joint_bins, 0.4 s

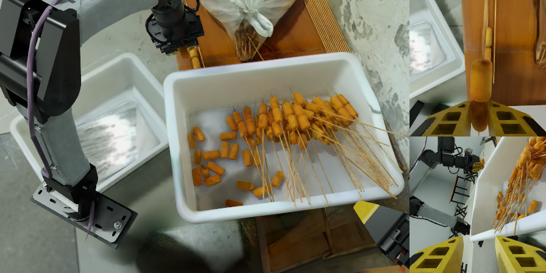R joints 0 39 16 -5 -70 41, 181 -155 194, 31 94 -16, 32 -27 -91, 31. L joints -5 101 80 -55 0 -47, 375 279 120, 23 -1 -97, 65 -74 16, 14. Camera -78 -16 802, 38 21 -90, 47 -88 0

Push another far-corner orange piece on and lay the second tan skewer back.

128 128 128 128 128 128 86 133 145 116 151 142 133 26
